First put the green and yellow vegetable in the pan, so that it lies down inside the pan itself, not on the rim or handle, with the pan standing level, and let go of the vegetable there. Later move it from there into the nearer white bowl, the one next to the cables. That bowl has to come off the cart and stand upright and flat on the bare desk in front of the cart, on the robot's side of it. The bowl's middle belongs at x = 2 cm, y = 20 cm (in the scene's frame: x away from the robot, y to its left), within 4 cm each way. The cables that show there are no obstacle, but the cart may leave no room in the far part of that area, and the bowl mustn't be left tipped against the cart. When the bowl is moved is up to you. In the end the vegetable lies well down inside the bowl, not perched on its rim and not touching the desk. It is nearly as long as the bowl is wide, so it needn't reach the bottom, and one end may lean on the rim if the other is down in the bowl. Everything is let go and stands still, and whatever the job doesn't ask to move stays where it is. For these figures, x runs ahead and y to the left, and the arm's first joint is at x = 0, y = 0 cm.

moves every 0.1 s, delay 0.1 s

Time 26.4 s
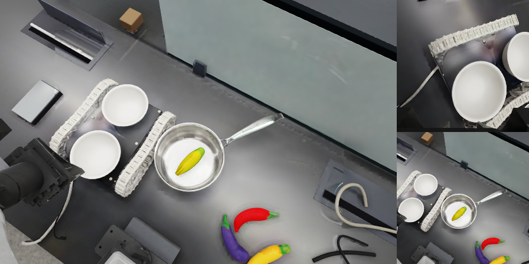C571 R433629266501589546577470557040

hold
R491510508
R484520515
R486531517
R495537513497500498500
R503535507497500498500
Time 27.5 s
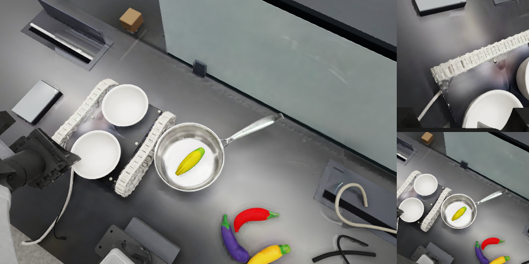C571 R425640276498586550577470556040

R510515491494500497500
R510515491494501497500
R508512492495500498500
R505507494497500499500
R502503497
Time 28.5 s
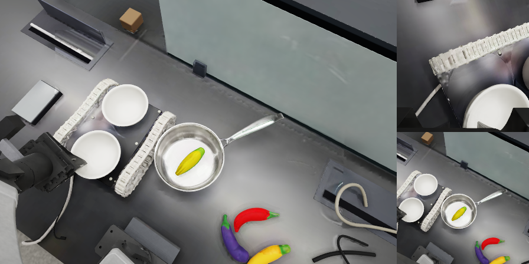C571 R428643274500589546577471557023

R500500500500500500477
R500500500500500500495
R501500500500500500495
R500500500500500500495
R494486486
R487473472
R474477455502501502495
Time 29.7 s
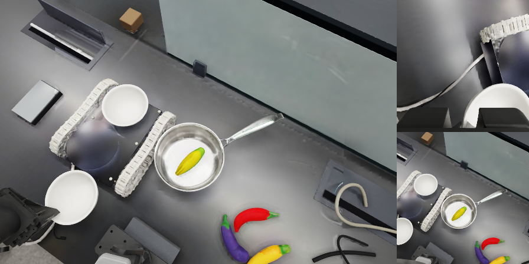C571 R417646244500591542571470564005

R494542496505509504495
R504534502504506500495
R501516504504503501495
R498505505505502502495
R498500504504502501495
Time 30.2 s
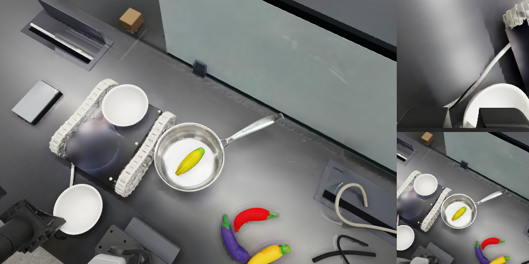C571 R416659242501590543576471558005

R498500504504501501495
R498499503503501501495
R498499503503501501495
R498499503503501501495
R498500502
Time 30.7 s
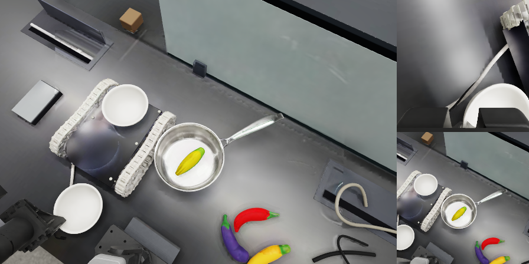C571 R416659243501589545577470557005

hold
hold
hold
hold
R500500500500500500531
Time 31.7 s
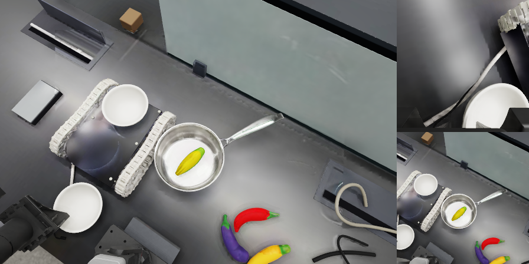C571 R415659243501588547577469556036

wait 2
R496479495
R491459491499501500500
R490441502499509506500
R487431515500517515500
R509446531499525517500
R528466543499529516500
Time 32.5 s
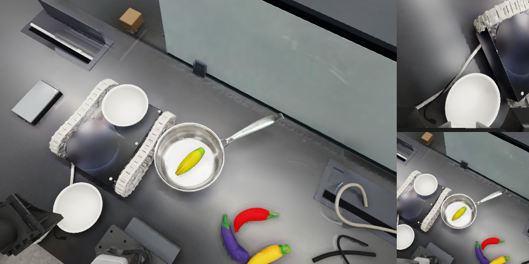C571 R420641246509589546584469545036

R544482545498531513505
R555490541497529510505
R562496533497527509505
R562496530498525509500
R563496525499524509500
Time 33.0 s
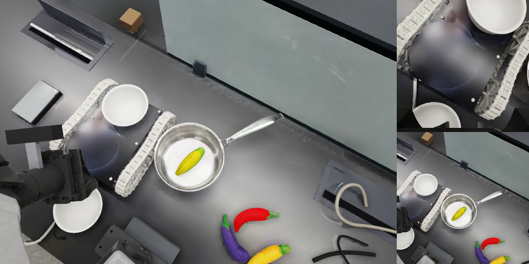C571 R443636266518590539598482495042

R564496523500523509500
R565496519501523509505
R566496516502522509505
R565496513504522509500
R565495513505522509500
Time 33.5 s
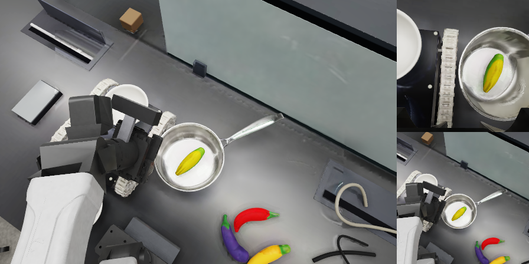C571 R473636275526591532587493450047

R556495512504518507500
R548492514505515506500
R528488516507507504500
R513487514506501502500
R503488512505497502500
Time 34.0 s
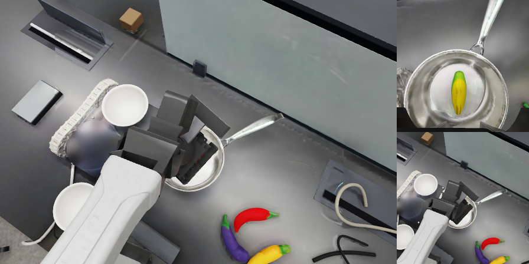C571 R491637277528592526572498431047

R502489511505497501500
R503489510504498500500
R503489510504498500500
R503491508504498500500
R502495504
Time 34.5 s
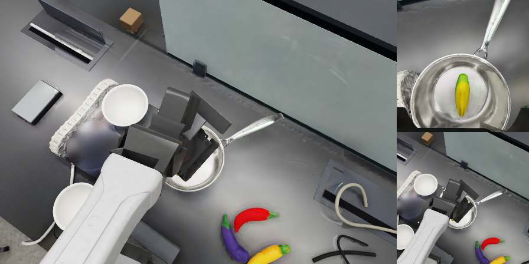C571 R491635279526592530573501432047

R500498501
R500498501
R500498501
R501498501
R501498501
R501498501
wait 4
R507519506500503499500
R515539513500506499500
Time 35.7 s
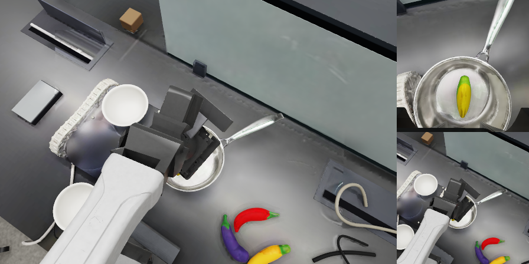C571 R492634282527590534574503433047

R511564505496506501505
R501585487489505505505
R494576478488504505500
R493560478490503504500
R493537480493503503500
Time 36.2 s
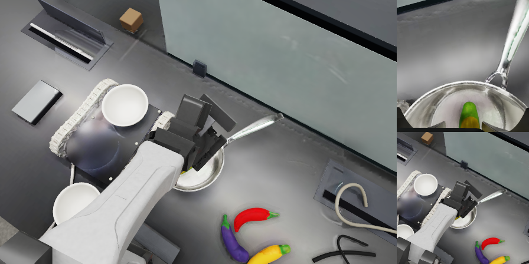C571 R497655288529589535572504430052

R493524481493503503500
R493518482494503503500
R494516483494502502500
R494516483494502502500
R493517482493502503500
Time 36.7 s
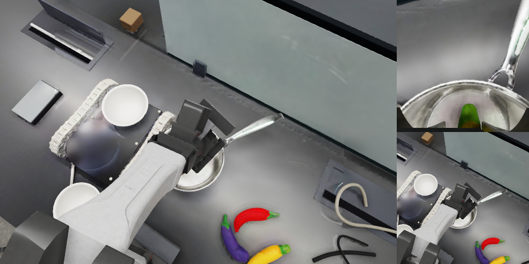C571 R497658287529589534571504430052

R495514485494502502500
R497508491496502501500
R499503495
R500501497
R500501498
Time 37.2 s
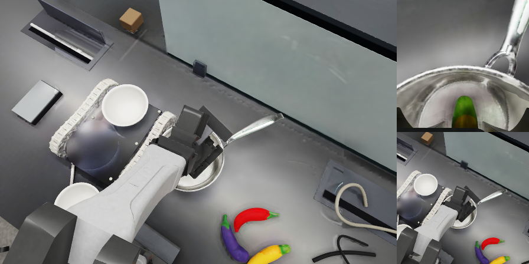C571 R495661284528591530570502428052

hold
hold
hold
hold
R499500500500499500460
R499500500500499500460
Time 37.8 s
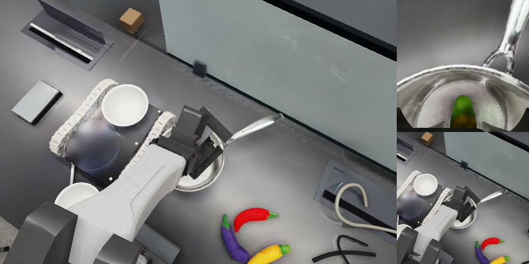C571 R495661284528592529570502428037

R499500500500499500463
R500500500500499500471
R500500500500499500472
R500500501500499500472
R500478501
R500457500
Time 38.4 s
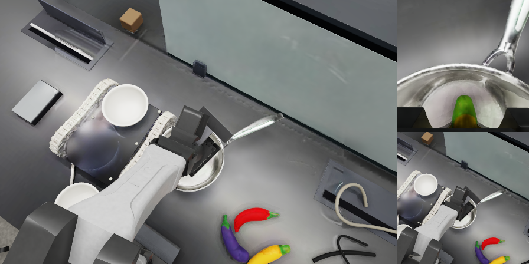C571 R495661282527593526570500428029

R501432508504499498490
R506413524511497495490
R491416522513489495490
R473427514512480496490
R453454504509470498490
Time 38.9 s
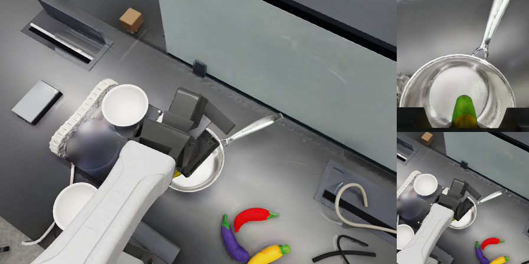C571 R489637278524594525575498434029

R444474501508466499490
R438490494507463501490
R434503481503463502490
R434509471501463502490
R434508468502463502490
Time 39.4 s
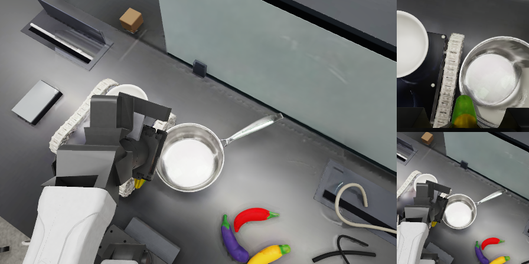C571 R464634272509592538598499479029

R436508465502464502490
R437508464502466503490
R439509461502469503490
R442508460502472503490
R450506466502477503490
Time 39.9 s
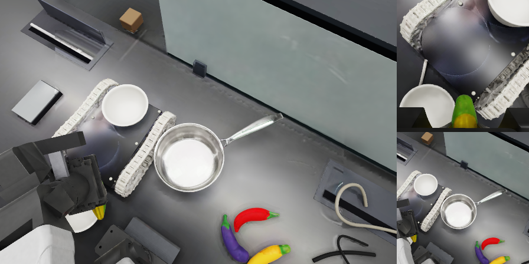C571 R438639254486593535593500537029

R456504473503482503490
R474503486502492502490
R488501495
R496499502502503502490
R497498503502503502490
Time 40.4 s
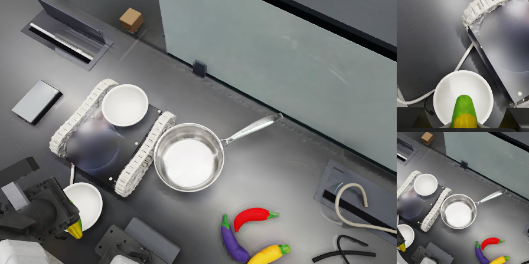C571 R428641247479592533585501552029

R497498502
R497498502
R497498502
R498499501
hold
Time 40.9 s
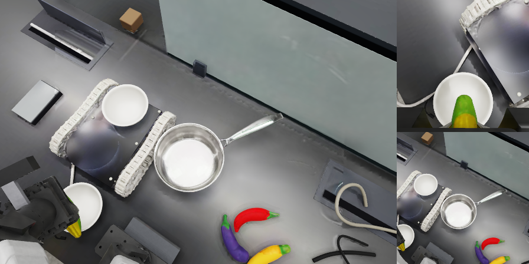C571 R428641247479592534586501551029

hold
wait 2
R495517511
R489535521
R497544515498499497490
R506544502495497495490
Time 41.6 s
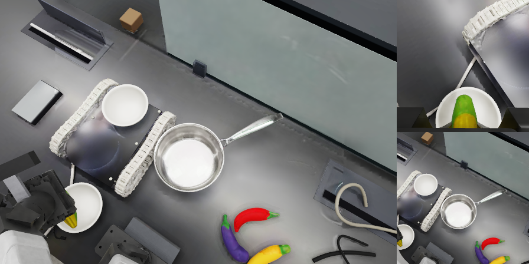C571 R423649254476589538587502549029

R506532496496496497490
R504523496496497498490
R503514496497497498490
R502507497497498499490
R501503498497498499490
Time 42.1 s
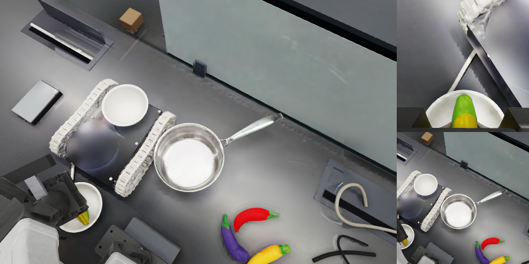C571 R425658253478591536587501550029

R500502498498498499490
R500502498498498500490
R500502499498498500490
R500502499
R500502499
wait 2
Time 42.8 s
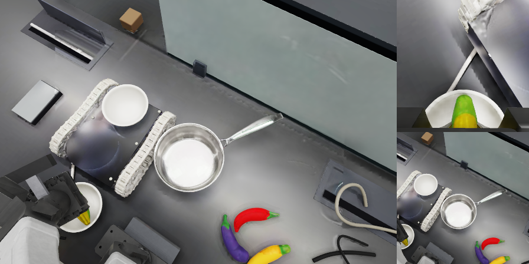C571 R425658253478591535586501551029

hold
hold
R500500500500500500524
R500500500500500500524
R500500500500500500522
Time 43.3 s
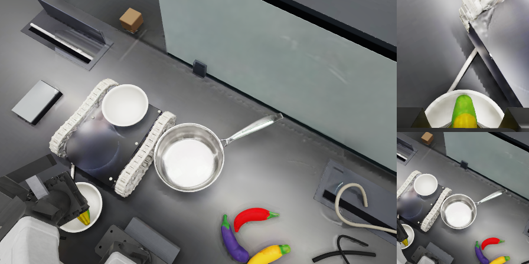C571 R425658253477591534586502552050

hold
hold
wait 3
R501481499
R501462499
R497440497502500503513
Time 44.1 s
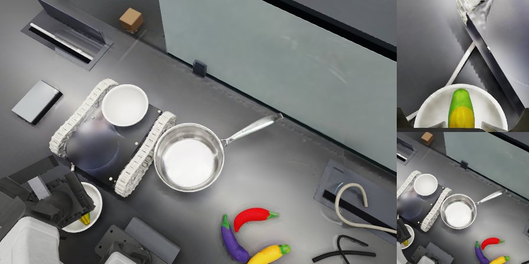C571 R430657249485594529586498552052

R488425500506500509513
R490432495506501509514
R494444491505501508508
R494464496504502506505
R493477502504503505500
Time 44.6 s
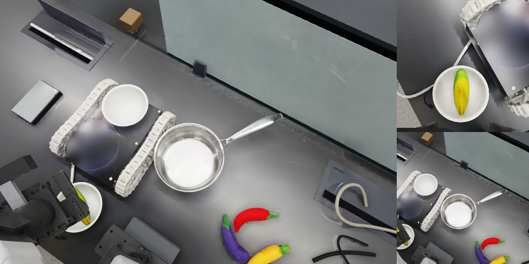C571 R430635245480593530585501553074

R493485505504503504500
R495488504504502503500
R495488504504502503500
R495488505504502503500
R496489504503502503500
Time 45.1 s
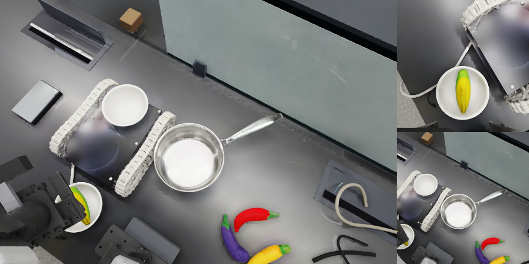C571 R429634246479592532585501552074

R497493503502501502500
R499496501
hold
hold
hold
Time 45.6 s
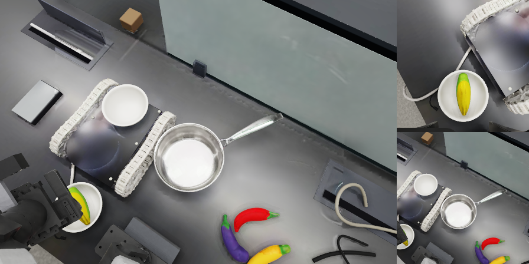C571 R429632246478591534586502551074

hold
hold
hold
hold
hold
